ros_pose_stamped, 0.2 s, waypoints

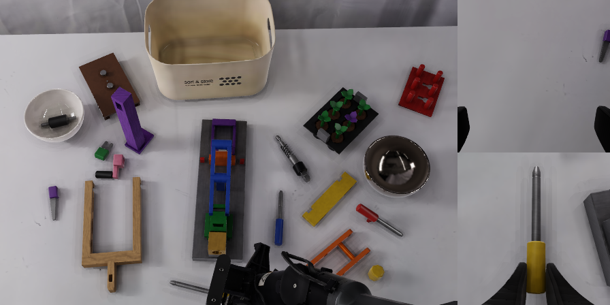R 197 -9 39, 15 49 -86, 96 -29 1, 15. L 220 397 191, 42 19 -89, 41 -91 0, 100. Camera -3 -4 968, 45 -1 -89, -3 -100 0
right_pose: {position: {x: 0.1973, y: -0.0093, z: 0.0393}, orientation: {x: -0.773, y: -0.576, z: -0.217, w: 0.158}}
right_gripper: {position: 0.0146}
left_pose: {position: {x: 0.2200, y: 0.3972, z: 0.1909}, orientation: {x: -0.950, y: -0.202, z: -0.231, w: 0.051}}
left_gripper: {position: 0.0998}

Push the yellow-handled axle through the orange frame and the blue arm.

right_pose: {position: {x: 0.1962, y: -0.0105, z: 0.0300}, orientation: {x: -0.774, y: -0.571, z: -0.223, w: 0.157}}
right_gripper: {position: 0.0000}
left_pose: {position: {x: 0.2200, y: 0.3971, z: 0.1910}, orientation: {x: -0.950, y: -0.202, z: -0.231, w: 0.051}}
